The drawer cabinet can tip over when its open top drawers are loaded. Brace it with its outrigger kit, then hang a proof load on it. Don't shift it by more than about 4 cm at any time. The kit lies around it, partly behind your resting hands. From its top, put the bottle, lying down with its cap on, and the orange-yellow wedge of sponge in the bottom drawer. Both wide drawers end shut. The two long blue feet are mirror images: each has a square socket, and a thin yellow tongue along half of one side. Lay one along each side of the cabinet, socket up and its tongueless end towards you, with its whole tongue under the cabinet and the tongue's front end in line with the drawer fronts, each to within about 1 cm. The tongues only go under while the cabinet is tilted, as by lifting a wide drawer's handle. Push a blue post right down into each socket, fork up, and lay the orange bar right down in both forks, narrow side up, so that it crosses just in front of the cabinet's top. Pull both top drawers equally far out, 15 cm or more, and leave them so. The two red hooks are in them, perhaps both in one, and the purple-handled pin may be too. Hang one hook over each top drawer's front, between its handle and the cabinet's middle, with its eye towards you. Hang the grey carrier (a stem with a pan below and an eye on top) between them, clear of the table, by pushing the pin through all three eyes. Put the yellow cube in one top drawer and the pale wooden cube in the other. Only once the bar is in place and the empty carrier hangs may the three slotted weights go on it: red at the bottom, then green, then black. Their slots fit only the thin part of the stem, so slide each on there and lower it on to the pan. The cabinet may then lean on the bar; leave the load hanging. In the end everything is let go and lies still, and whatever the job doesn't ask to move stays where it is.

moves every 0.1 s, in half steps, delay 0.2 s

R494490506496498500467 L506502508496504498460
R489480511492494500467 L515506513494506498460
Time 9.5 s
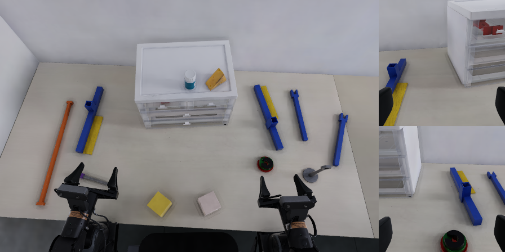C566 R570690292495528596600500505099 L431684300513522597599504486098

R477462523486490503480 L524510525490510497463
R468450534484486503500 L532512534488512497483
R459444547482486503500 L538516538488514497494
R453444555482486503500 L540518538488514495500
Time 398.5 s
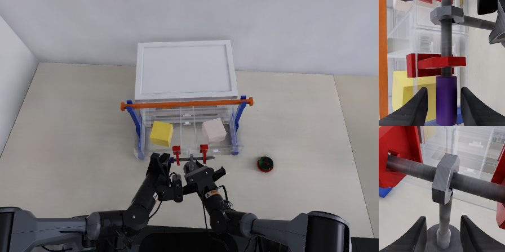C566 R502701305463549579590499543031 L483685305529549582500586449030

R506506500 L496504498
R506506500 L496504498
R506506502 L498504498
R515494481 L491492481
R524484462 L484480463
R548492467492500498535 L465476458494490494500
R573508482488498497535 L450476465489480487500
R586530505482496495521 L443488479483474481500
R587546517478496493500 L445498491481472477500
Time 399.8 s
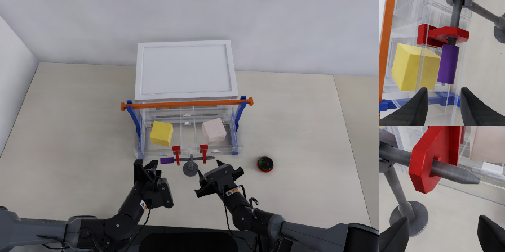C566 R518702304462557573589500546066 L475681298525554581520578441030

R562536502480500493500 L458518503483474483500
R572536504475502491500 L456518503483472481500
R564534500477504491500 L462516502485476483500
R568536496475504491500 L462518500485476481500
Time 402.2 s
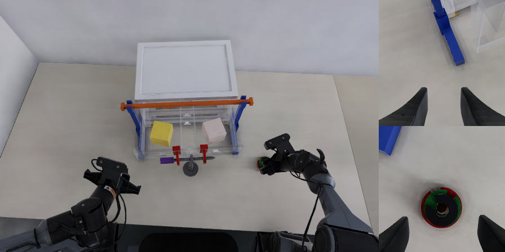C566 R576715312489594531592497540066 L444694300501576564596518477030

R501508484492506504500 L487514489491482485500
R501508484492504504500 L487516489493482484500
R501508486492506504500 L489514489493484486500
R501508486492506504500 L489514489493486486500
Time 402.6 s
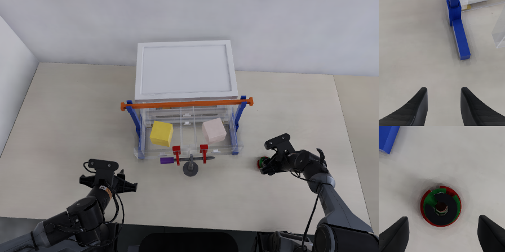C566 R576716312489595531592497540066 L441696299499579562599510488030

R501508484492506504500 L489514489493484484500
R501508484492504504500 L493512490495488488500
R501508486492504504500 L497510490495492490500
R501508486492506504500 L500508492496496492500
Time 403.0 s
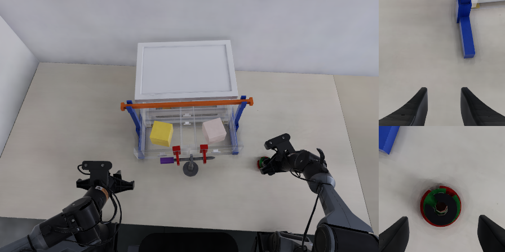C566 R576716312489595531592497540066 L439697298499580560600503497030

R501508486492504504500 L500506492498498494500
R501508484492504504500 L502506494
R501508484492504504500 L504504494
R501510486492504504500 L504504496
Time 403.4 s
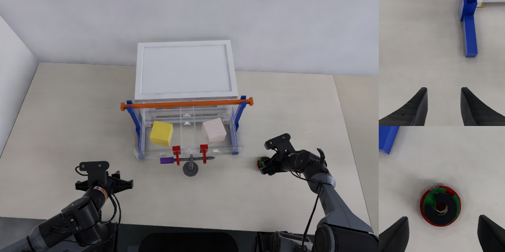C566 R577715312489595531592497540066 L438697297499580560600501500030

R499510486492504504500 L504504496
R499508486492504504500 L504504496
R499508486492506504500 L504504496
R499508486492506504500 L504504496
R499508486492506504500 L504504496
R499508486492504504500 L504504496
R499508486492504504500 L504504496
R499506488494504504500 L504502496
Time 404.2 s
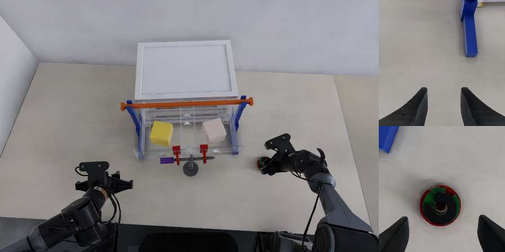C566 R576716312489595530592498540066 L438697297499580560600501500030

R501506490496504502500 L504502498
R501506490496504502500
R501506490496504502500
R501506490496504502500
R501506490496504502500
R501506490496504502500
R499506490
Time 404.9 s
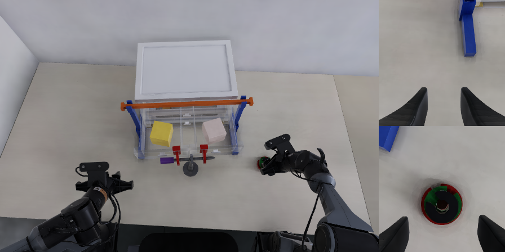C566 R577716311489595530592498539066 L439697297500580560600500500030

R500504492
R498502496
hold
hold
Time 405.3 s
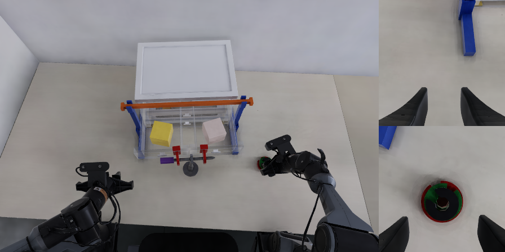C566 R577716310489595529592499538066 L439697297500580559600500500030

R496514502498492500500
R496526506498484500500
R495538512498480500500
R495538518502480500500
R497534518504484500500
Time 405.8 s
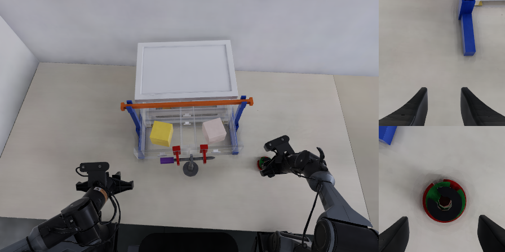C566 R576720310487596525590501543066 L439697297500580559600500500030

R497528516504490500500
R497524514
R497522512
R497520510
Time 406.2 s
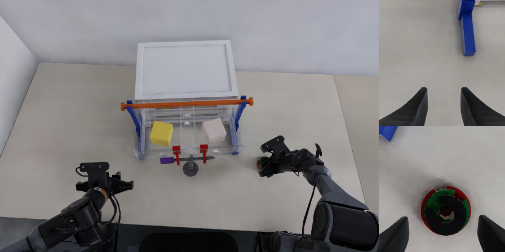C566 R576725312484596525587501549066 L439697297500580559600500500030

R496516508
R496514506
R494516506
R494512506
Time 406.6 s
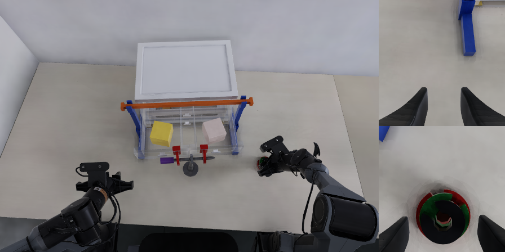C566 R576728313485596525588501548066 L439697297500580559600500500030

R494508504
R496504504
R496502502
R496502502
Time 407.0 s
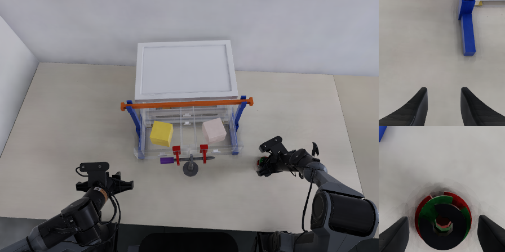C566 R576729314485595525588501548066 L439697297500580559600500500030

R496502502502498498460
R496502502502498498460
R496502502502498498460
R498502502502498500460
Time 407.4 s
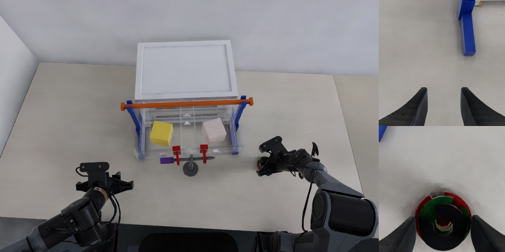C566 R575729314485595526588501548044 L439697297500580559600500500030

R496502502502498500460
R496502502502498500460
hold
hold
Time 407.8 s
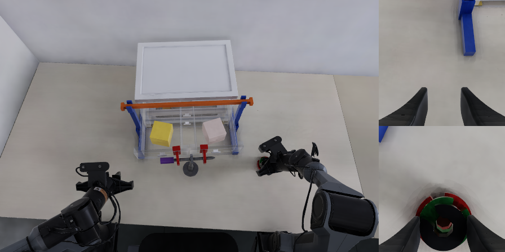C566 R575729314484595526587501548044 L439697297500580559600500500030

hold
hold
hold
hold
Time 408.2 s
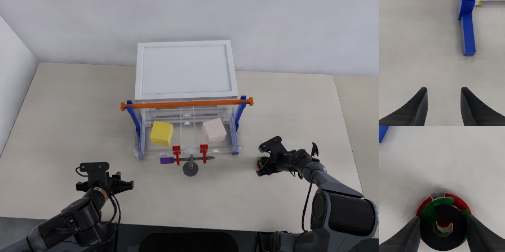C566 R575729314484595526587501549044 L439697297500580559600500500030

hold
hold
hold
hold
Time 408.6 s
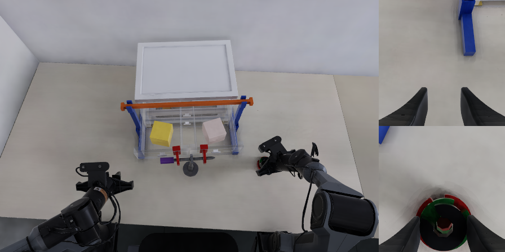C566 R575729314484595527587501549044 L439697297500580559600500500030

R502478502498502500490
R502456504500506500490
R509458517500520502490
R518466531502532502490
R525478541502542500490
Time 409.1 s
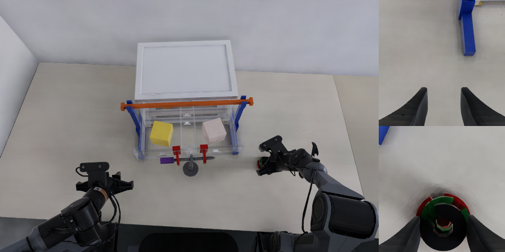C566 R575727314485595526589501546044 L439697297500580559600500500030

R529486546504546500490
R531492548504548498490
R533494550504550500490
R533494550504550500490
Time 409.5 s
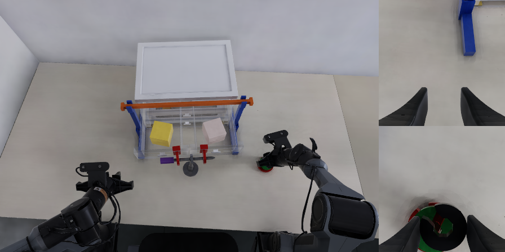C566 R579726319491595528597502523044 L439697297500580559600500500030

R535492552504550500490
R533492552504548498490
R533490552504548498490
R533490552504548498490
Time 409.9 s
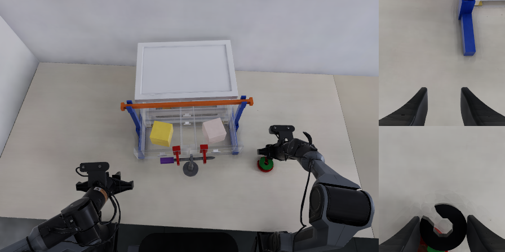C566 R583727326499596529600502496044 L439697297500580559600500500030

R535492550504550498490
R535492546504550498490
R535492544502550498490
R535492544502548498490
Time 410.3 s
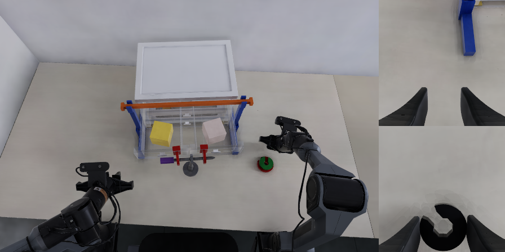C566 R587728333508595529595502469044 L439697297500580559600500500030

R535492544502548498490
R535492542502550498490
R535490542502550498490
R537490542502550498490
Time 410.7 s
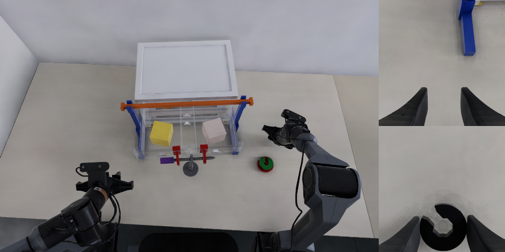C566 R591729339515595526584502445044 L439697297500580559600500500030

R537490542502550498490
R536490538502548498490
R534490536500544496490
R528500526500534496490
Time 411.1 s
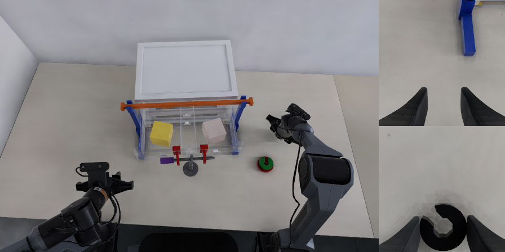C566 R595730345521596521566502425044 L439697297500580559600500500030

R523512519500524496490
R519516509502514496490
R514512507502506496490
R513500509504502496490
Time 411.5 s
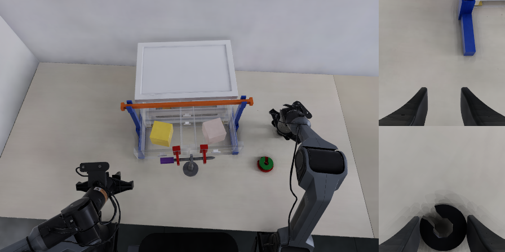C566 R597734348524596516554501416044 L439697297500580559600500500030

R510496507
R510496505502502496520
R510496503500502496520
R510496503500502496517
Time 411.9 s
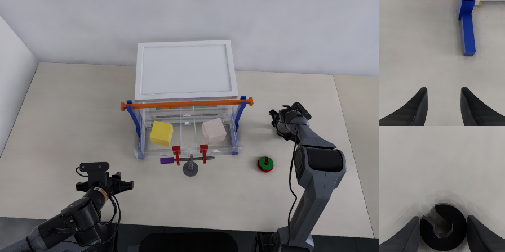C566 R598734349524596517553502415045 L439697297500580559600500500030

R510494501
R510494501
R510494501
R512494501
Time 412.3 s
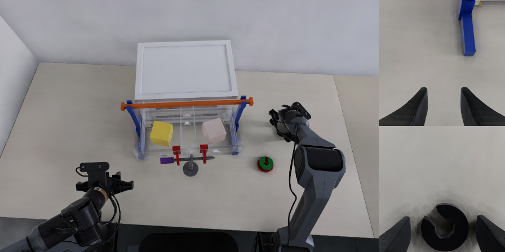C566 R597734349524595517554502416062 L439697297500580559600500500030

R512494501
R510494501
R506470500
R504442498
R491432481500486498512
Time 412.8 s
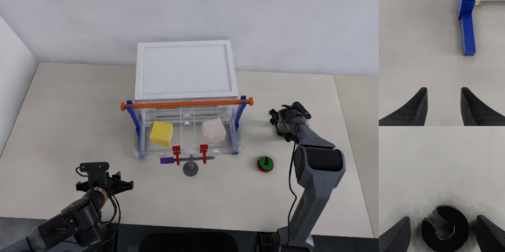C566 R598734349525595517553501415062 L439697297500580559600500500030

R480428465502470498512
R469448450502458498507
R465470444502452498500
R465482446504450500500
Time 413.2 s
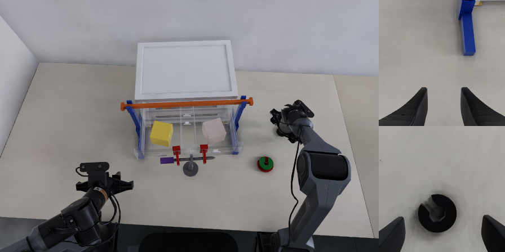C566 R596726344524595518563499422074 L439697297500580559600500500030

R465484448504450500500
R465482450504450500500
R463482450504450500500
R463482450504450500500
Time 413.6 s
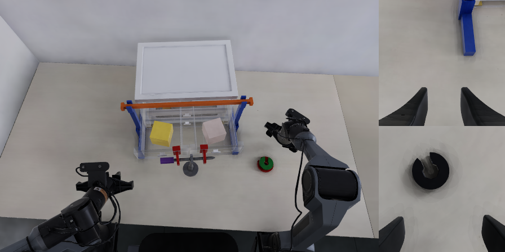C566 R590725333517596523582499443074 L439697297500580559600500500030

R463482448504450498500
R463484448506448498500
R465484450506450500500
R476486469506466500500
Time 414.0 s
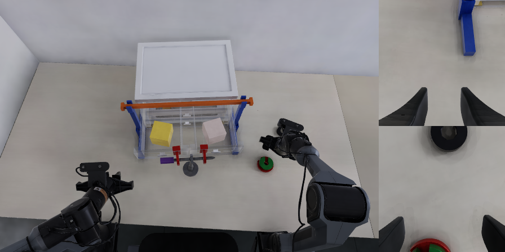C566 R584724324510596527595499468074 L439697297500580559600500500030

R478486473504470500500
R481486477504474500500
R480486473504472500500
R485488481504480500500
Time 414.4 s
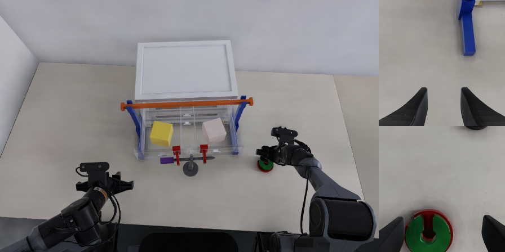C566 R580723317504596528599500487074 L439697297500580559600500500030

R487488485506482500500
R489488489506486500500
R489488489506486500500
R491488491504486500500
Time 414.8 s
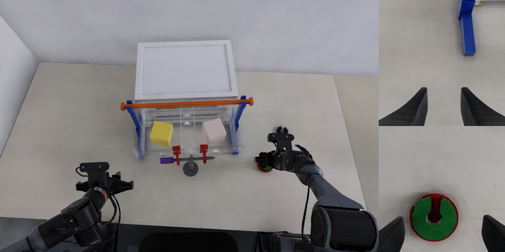C566 R578723314500596528600500498074 L439697297500580559600500500030

R494488494504490500500
R494490496504492500500
R496490494504494500500
R496492492502494500500
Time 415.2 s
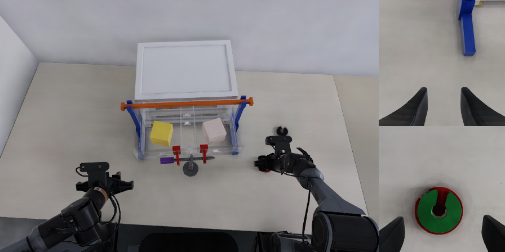C566 R577723312499596529600500504074 L439697297500580559600500500030

R496490494502494500500
R496490498
R498492498
R498492498
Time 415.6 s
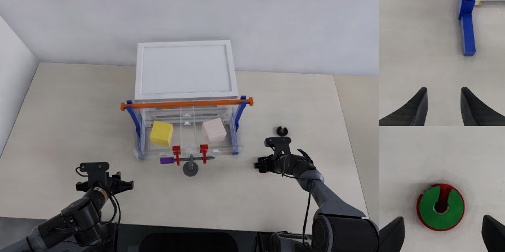C566 R576722311498596529600500507074 L439697297500580559600500500030

R498492498
R498492498
R498492498
R498492498
R498494498
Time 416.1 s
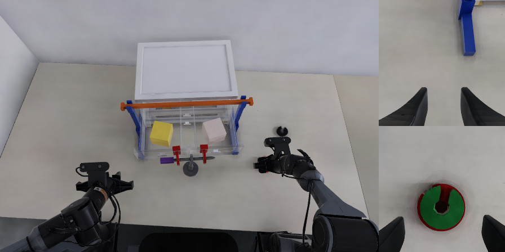C566 R576722311498596529600500507074 L439697297500580559600500500030

hold
hold
hold
hold
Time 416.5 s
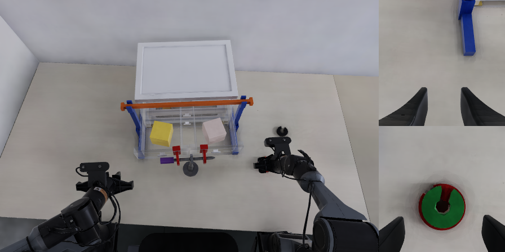C566 R576721311498595530600500508074 L439697297500580559600500500030

R500516506
R499530510500498502500
R499538514
R501528512
R503524512
R503524512
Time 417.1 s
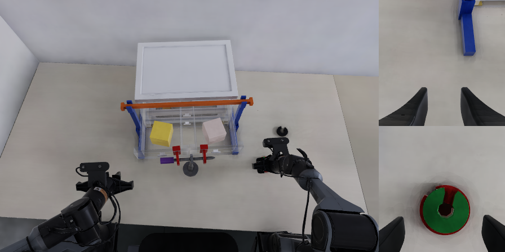C566 R575725312496596529600501509074 L439697297500580559600500500030

R505524512
R503524510
R502520508
R502520508
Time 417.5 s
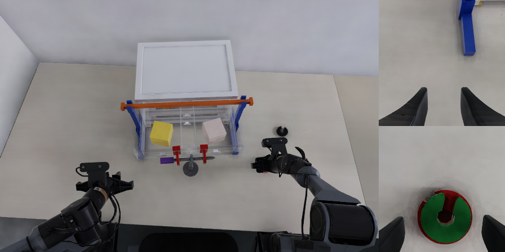C566 R575728313496595529600501509074 L439697297500580559600500500030

R502520508
R502518508
R502512506
R502508504
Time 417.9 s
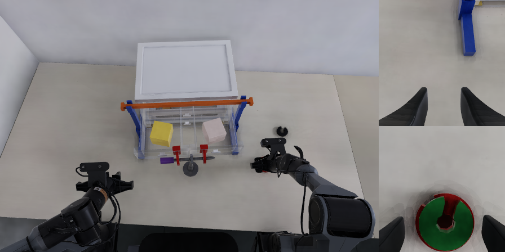C566 R575731314496595530600501508074 L439697297500580559600500500030

R502506504
R502506504
R502506504502500498460
R502506504502500498460
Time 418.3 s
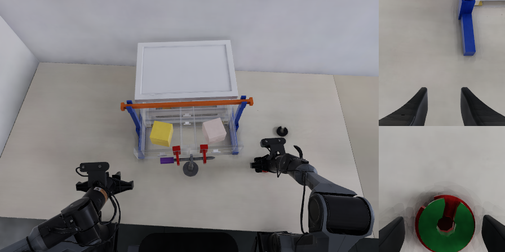C566 R575731314496595530600501509074 L439697297500580559600500500030

R504506502502500498460
R504506502500500498460
R504506502500500498460
R504506502500500498460
